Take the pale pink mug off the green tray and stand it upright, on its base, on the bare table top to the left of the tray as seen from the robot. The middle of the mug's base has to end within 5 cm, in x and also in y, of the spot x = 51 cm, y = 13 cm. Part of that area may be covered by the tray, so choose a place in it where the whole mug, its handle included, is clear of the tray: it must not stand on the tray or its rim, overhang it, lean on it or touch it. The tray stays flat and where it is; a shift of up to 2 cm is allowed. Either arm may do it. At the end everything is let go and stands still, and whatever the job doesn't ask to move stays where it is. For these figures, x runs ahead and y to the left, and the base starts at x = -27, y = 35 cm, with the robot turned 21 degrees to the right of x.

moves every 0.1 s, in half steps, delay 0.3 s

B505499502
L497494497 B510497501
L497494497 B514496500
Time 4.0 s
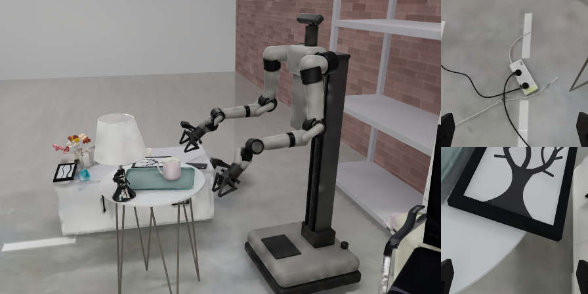C519 R451685756427567486467483593089e564631786 L497688627436569466473521594089e603630673

L499496496 B518495500
L499496497 B519495500
L499496497 B519495500
B519495500
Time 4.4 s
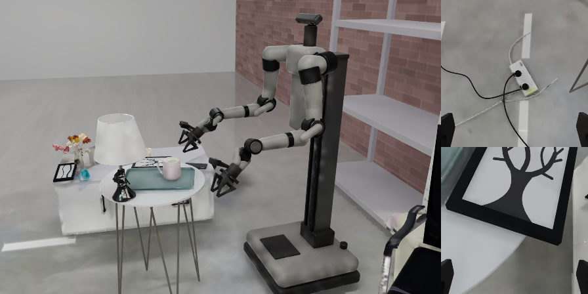C519 R449685756427567486467483593089e562631786 L494688627436569466473521594089e600630673

B519495500
B519495500
B519495500
B519495500
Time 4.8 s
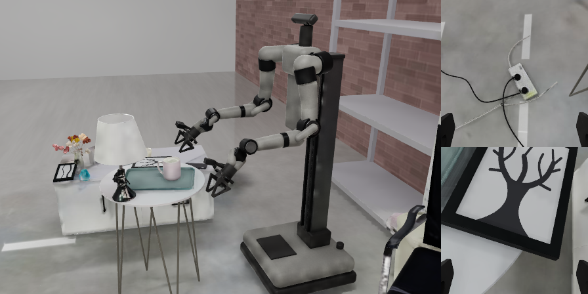C519 R444685756427567486467483593089e557631785 L489688626436569466473521594089e595630672

B519495500
B519494500
B519494500
B519494500
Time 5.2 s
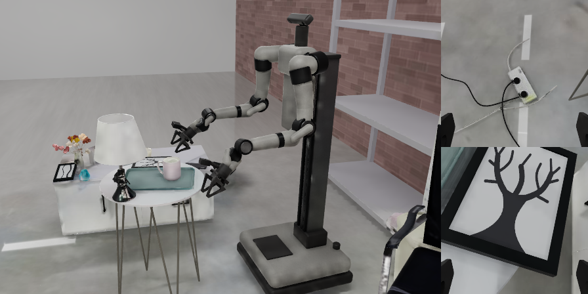C519 R439685755427567486467483593089e552631785 L484688626436569466473521594089e590630672

B519495500
B519495500
B519495500
B519495500
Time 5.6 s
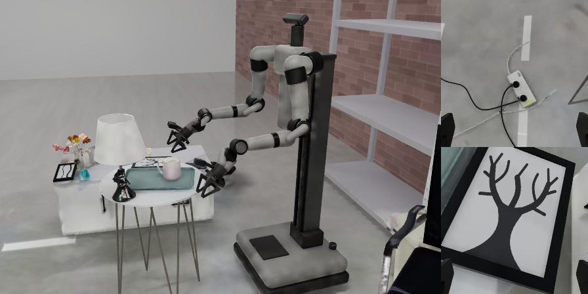C519 R433685755427567486467483593089e547631784 L479688626436569466473521594089e585630671

B519495500
B519495500
B519495500
B519495500
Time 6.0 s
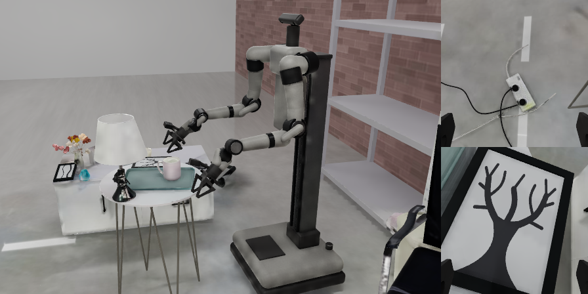C519 R428685754427567486467483593089e542631784 L474688625436569466473521594089e580630671

B519494500
B519494500
B519494500
B520495500
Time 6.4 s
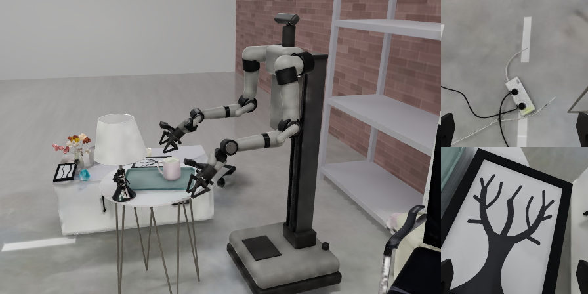C519 R423685754427567486467483593089e537631783 L469688625436569466473521594089e575630670

B520495500
B520495500
B519495500
B519495500
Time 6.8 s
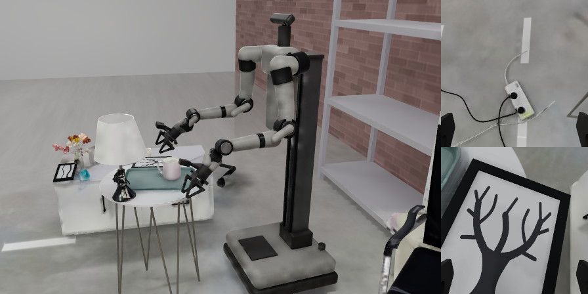C519 R418685753427567486467483593089e532631783 L464688624436569466473521594089e570630670

B519495500
B519495500
B514496500
B509497500
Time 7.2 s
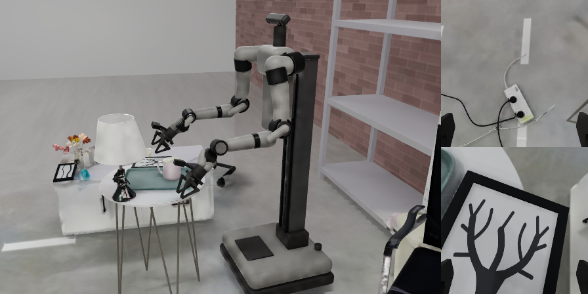C519 R413685753427567486467483593089e527631782 L459688624436569466473521594089e565630669

B505498500
hold
hold
hold
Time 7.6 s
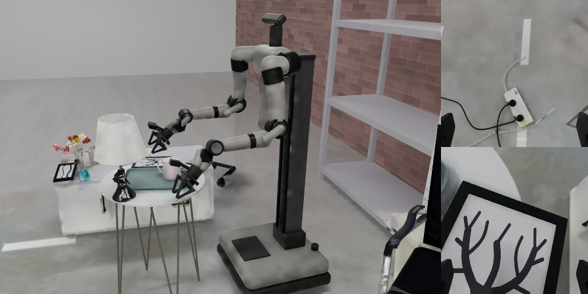C519 R410685753427567486467483593089e523631782 L455688624436569466473521594089e562631669

hold
L507488523503508503500
L513476549504514506500
L523470584508524507500
L531478608511528506500
L533478623512532508500
L527478632514534509500
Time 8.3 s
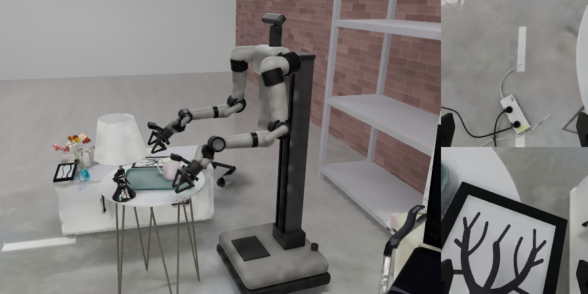C519 R409685753427567486467483593089e523631782 L456681631430566473480518596089e568632669

L523484639513536511500
L519484639513536511500
L517492639513536511500
L511492637511536512500
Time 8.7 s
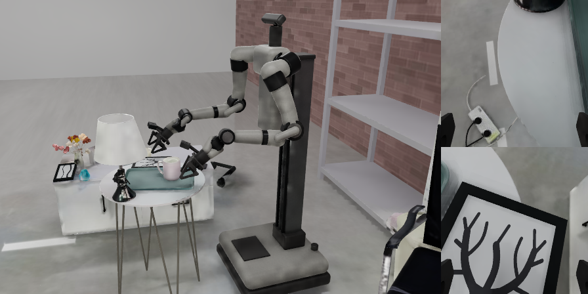C519 R409685753427567486467483593089e523631782 L460675657421562495501509600089e580633670

L505500624509532510500
L501502610509528510500
L496504581508522509500
L493510563505518504500
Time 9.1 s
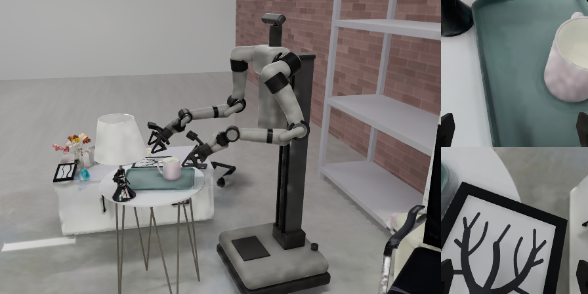C519 R409685753427567486467483593089e523631782 L462674685419555520525501597089e585632670

L494504532501510503500
L494494513
hold
hold
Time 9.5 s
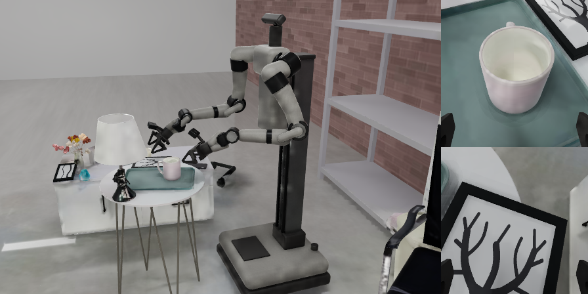C519 R409685753427567486467483593089e523631782 L461675698420551532536499593089e585632671

hold
L480514504
L462526506
L445536513
L435534523
L437528523
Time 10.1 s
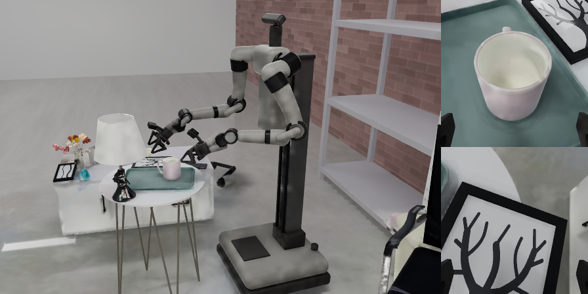C519 R409685753427567486467483593089e523631782 L458678697420551531536500593089e580633672

L446520524
L457514521
L466514518
L474510514
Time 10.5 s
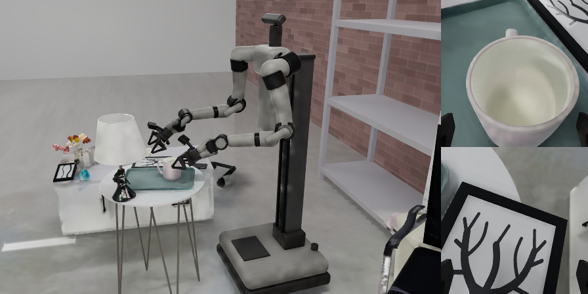C519 R409685753427567486467483593089e523631782 L447685701420551531536500593089e570634677

L479508512
L487504508502500501460
L494500504502500501460
L499500502502500501460
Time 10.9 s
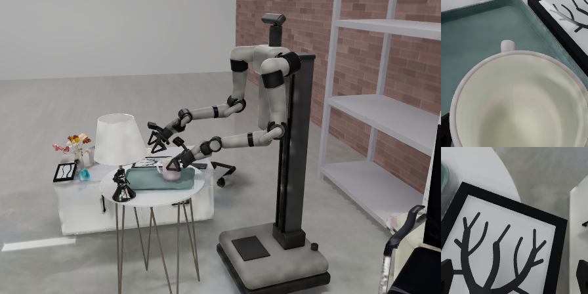C519 R409685753427567486467483593089e523631782 L442688703419550531536499593089e564634680

L499500502500500500460
L499500502500500500460
hold
hold
